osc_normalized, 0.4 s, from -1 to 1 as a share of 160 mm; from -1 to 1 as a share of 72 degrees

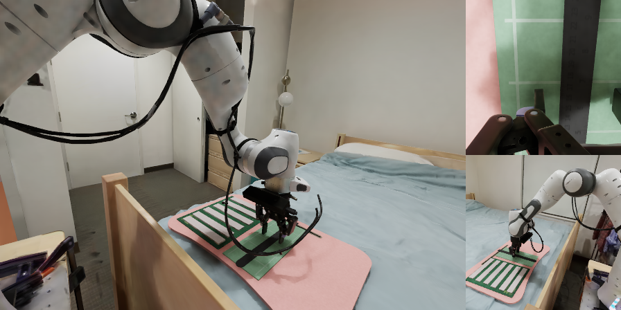R 651 -84 42, 1 -1 -100, -11 99 -1, 59. Camera 156 -421 458, 64 72 -26, 76 -65 7

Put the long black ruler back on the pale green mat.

[-0.164, -0.013, 0.360, 0.001, -0.003, 0.001, -0.35]
